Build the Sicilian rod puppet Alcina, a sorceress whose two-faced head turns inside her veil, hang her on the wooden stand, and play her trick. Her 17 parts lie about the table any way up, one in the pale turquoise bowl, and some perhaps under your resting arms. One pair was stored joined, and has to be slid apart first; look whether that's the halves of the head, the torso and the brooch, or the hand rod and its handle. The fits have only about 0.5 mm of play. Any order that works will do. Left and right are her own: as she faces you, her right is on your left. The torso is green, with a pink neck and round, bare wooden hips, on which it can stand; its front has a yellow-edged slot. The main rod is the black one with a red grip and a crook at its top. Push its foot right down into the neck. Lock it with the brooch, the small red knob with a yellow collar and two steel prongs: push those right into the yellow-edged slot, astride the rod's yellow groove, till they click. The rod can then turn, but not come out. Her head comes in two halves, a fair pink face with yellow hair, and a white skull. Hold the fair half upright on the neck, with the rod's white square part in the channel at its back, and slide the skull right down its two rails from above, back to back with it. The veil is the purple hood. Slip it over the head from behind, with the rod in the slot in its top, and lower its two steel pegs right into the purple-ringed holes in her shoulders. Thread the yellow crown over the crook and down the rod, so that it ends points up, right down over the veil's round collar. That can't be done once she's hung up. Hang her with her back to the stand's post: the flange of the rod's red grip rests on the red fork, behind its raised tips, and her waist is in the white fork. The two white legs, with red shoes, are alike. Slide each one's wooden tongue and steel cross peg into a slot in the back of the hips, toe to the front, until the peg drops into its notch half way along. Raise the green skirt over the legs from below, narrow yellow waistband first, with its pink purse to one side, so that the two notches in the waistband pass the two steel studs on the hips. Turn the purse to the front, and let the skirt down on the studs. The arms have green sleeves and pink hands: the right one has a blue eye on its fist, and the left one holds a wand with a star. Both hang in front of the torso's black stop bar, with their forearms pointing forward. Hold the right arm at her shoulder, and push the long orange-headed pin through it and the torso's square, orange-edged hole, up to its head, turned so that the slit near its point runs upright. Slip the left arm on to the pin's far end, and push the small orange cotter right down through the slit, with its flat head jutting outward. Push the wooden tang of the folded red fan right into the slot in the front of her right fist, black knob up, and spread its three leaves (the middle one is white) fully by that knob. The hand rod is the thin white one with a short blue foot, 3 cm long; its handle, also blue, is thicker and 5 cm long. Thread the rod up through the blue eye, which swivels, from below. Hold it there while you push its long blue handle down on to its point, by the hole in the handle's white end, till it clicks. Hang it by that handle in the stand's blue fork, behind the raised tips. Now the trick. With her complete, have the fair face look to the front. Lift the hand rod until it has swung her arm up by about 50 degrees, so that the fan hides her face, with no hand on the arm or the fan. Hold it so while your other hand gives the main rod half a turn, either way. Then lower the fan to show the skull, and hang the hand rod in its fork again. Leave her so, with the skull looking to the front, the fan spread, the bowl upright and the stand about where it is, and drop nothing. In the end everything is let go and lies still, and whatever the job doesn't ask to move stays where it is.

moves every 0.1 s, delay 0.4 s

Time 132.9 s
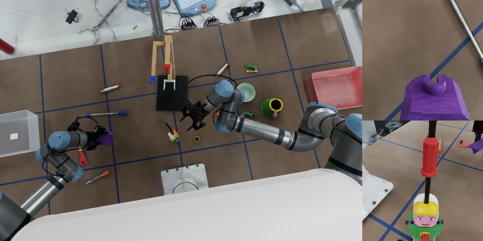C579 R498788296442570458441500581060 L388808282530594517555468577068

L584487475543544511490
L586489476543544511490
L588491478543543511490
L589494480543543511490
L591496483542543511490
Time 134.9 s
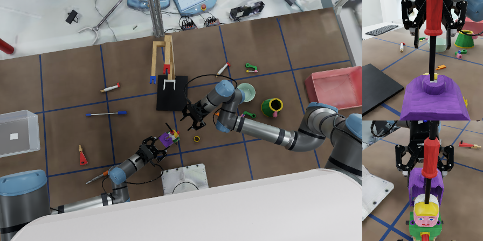C579 R499787296442570458441500580060 L473799276568547556564499423068

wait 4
L500499500499500501490
L500498500498500502490
L501498501
L501498502
L502499502
L502499502
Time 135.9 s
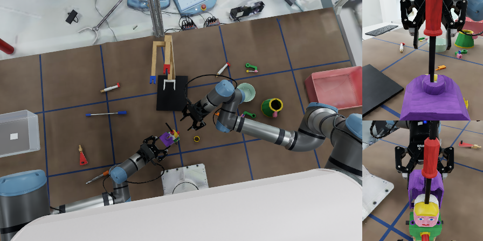C579 R499787296442570458441500580060 L474799277568547556564500423068

L503499503
L504498503
L504499503
L503499503
L503500503
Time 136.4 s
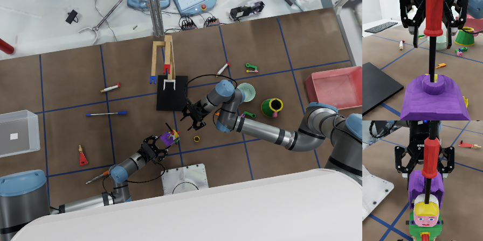C579 R499787296442570458441500580060 L474799277567549555564500423068

L503500503
L503500503
L503500503
L503500503
L502500502
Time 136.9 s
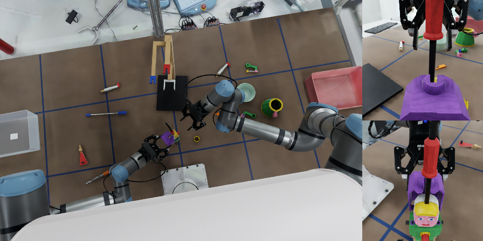C579 R499787296442570458441500580060 L475799278568549555564500423068

L502500502
L503501502
L503501503
L503501503
L503500503
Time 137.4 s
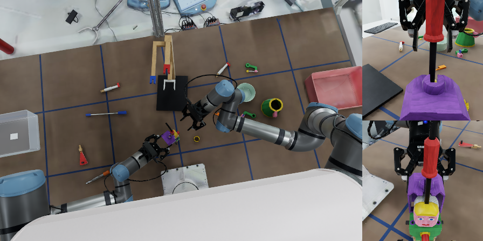C579 R499787296442570458441500580060 L476799279568549555564500423068

L503500503
L502500502
L502500502
L502500502
L502500502
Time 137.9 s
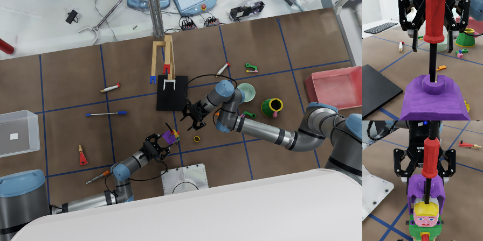C579 R499787296442570458441500580060 L477799280568549555564500423068

L503501503
L503501503
L503501503
L503500503
L503500502
L503500502
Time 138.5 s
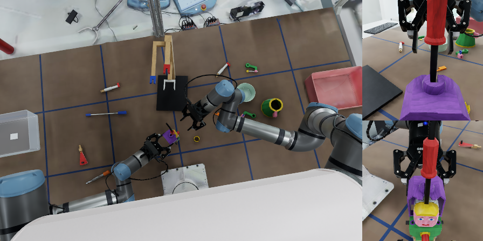C579 R499787296442570458441500580060 L478799280568549555564500423068

L503500503
L503500503
L503500503
L503500503
L502500502
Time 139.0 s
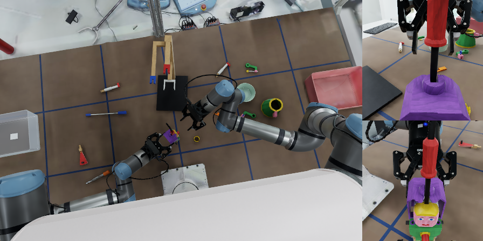C579 R499787296442570458441500580060 L479799281568549555564500423068

L502500502
L502501502
L502501502
L501501502
L501500501
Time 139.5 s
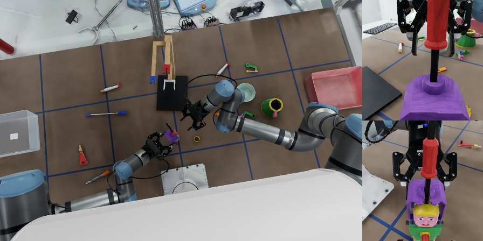C579 R499787296442570458441500580060 L480799282568549555564500423068

L501501501
L500502500
L500503500
L500503500
L500503500
L500502500
L500502500
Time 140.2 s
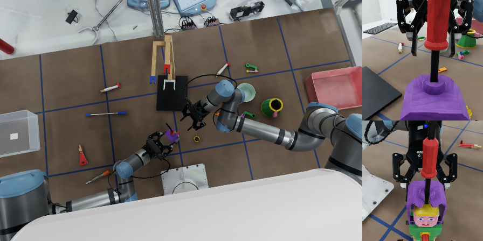C579 R499787296442570458441500580060 L480799282567549555564500423068

L500502500
hold
L500502500
L500503500
L500502500
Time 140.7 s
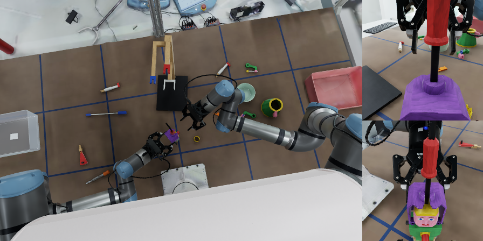C579 R499787296442570458441500580060 L480800282567549555564500423068

L500503500
L500503500
L500503500
L500503500
L500502500
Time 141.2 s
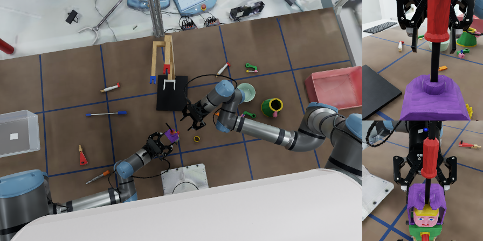C579 R499788296442570458441500580060 L480801282567549555564500423068

L500502500
L500502499
L500502499
L500502499
L500502499
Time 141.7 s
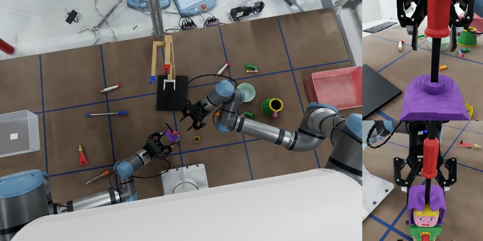C579 R499788296442570458441500580060 L480802282567549555564500423068

hold
hold
hold
hold
L500500500
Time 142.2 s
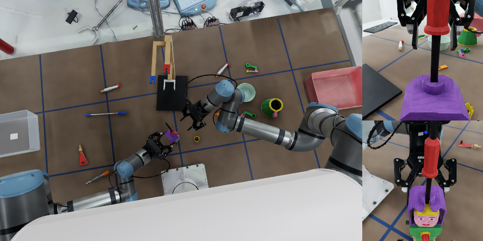C579 R499788296442570458441500580060 L480802282567549555564499423068

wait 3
L500500500500500500514
L500500500500500500514
L500500500500500500514
L500500500500500500514
L500500500500500500514
hold
hold
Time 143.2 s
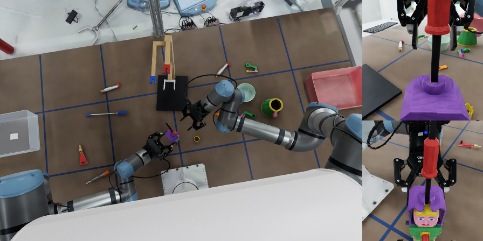C579 R499788296442570458441500580060 L480802282568549556564499423068

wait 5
L495496495
L489492491
L480485483
L472480476
L476483480
L482487485
L489493491
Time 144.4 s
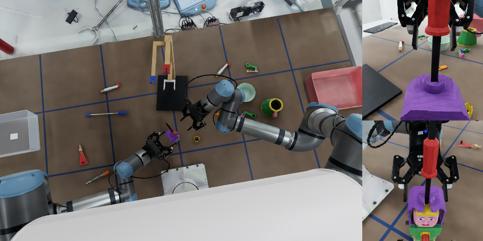C579 R499788296442570458441500580060 L480802282568548556564499423082

L494496495
L497498498
L498499499
hold
hold
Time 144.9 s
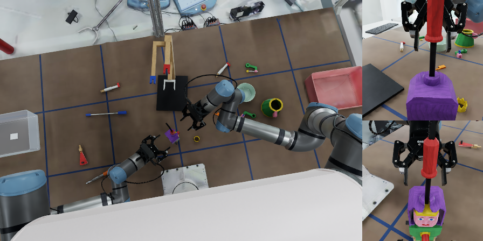C579 R499788296442570458441500580060 L473797277568548556564499423082

hold
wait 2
R508507495502503495488
R515513491504506491488
R527520484507511483488
R535525479509515476490
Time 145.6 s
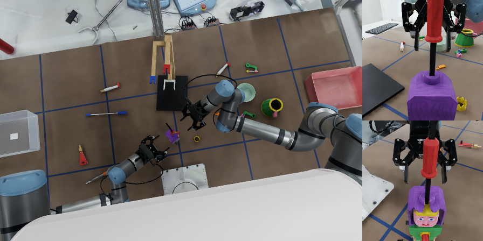C579 R499788296442570458441500580060 L472797276567549556564499423082

R542527476512519470500
R546528475513522466500
R547529475514523464500
R546529476515524463500
R542532478515524463500
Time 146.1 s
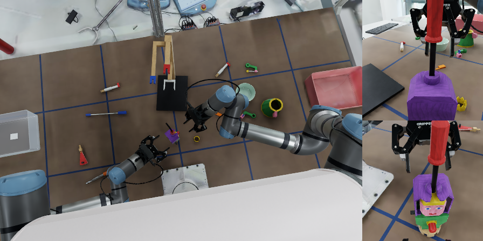C579 R503792293448578466448503585048 L473797276568549556564499423082

R537536480515523463500
R524541485513519469500
R514545489510515475500
R506535492507510484500
R503527495504506490500
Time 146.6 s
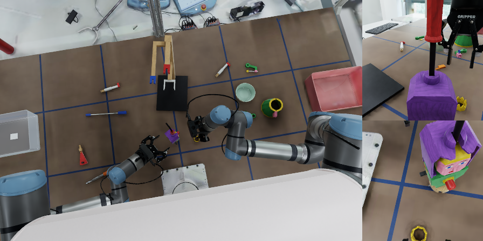C579 R516802286476596488472505596048 L473797276568549556564499423082

R501516497502503495500
R501509498501501497500
R501505499
R501503499
R500502499
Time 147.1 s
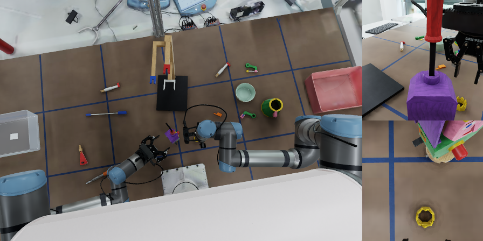C579 R521812283498600499487500599048 L473797276568549556564499423082

hold
hold
hold
hold
hold
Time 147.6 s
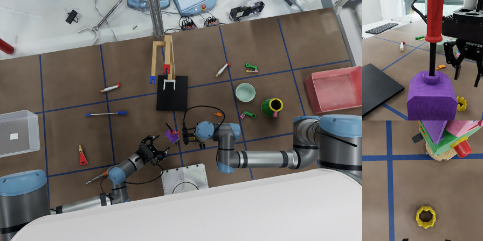C579 R521814283500600500488500599048 L473797276568549556564499423082

R499505500
R498511500
R496517500
R496521499
R495522500
R496518500
R496518500
R496517500
R496517499
